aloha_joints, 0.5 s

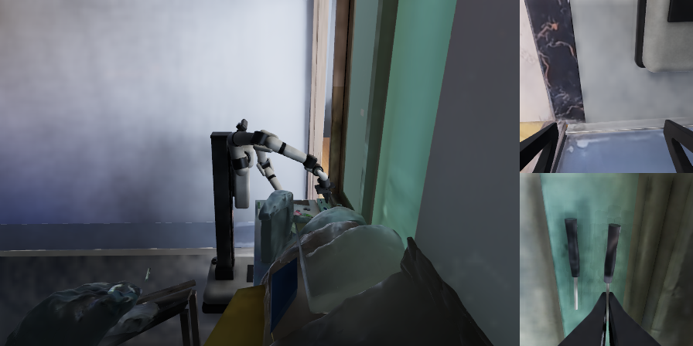R joints -105 52 -114 -67 28 -7 -55, 505 -378 44, 18 0 -98, 98 4 18, 2. L joints -17 38 -65 -82 -24 35 -38, 348 175 -421, -1 -1 -100, -100 1 1, 89. Torso joints 534. Base. Camera 156 -2054 815, -1 94 -34, 100 1 0
[-0.296, 0.655, -1.142, -1.433, -0.425, 0.610, -0.662, 0.99, -1.831, 0.903, -1.986, -1.175, 0.487, -0.117, -0.957, 0.02, 0.534, 0.000, 0.000, 0.000]

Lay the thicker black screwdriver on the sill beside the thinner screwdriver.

[-0.296, 0.655, -1.142, -1.433, -0.425, 0.610, -0.662, 0.99, -1.814, 0.897, -1.986, -1.175, 0.487, -0.116, -0.940, 0.00, 0.534, 0.000, 0.000, 0.000]
